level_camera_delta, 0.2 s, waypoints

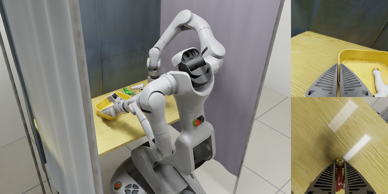R 63 1215 1679, 2 99 10, -16 10 -98, 24. L -268 1173 1551, -65 56 51, 57 -9 82, 4. Camera 1235, 0 56 83, 100 0 0

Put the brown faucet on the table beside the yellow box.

R500500500500500500512 L500500500501500501496
